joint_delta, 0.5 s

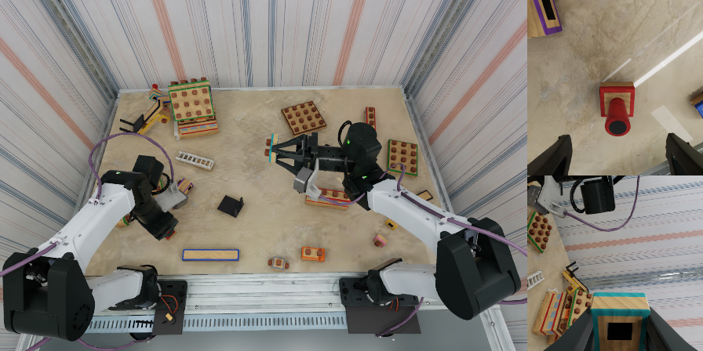R joints 24 75 41 34 -59 -83, 264 -35 282, 13 99 0, 13 -1 99, 31. L joints -9 70 43 -64 0 32, 171 280 70, -1 1 -100, -64 -77 0, 63. Camera -113 -6 845, 49 0 -87, -2 -100 -1

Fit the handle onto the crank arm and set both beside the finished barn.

R500500500500500500469 L503518448588505508501
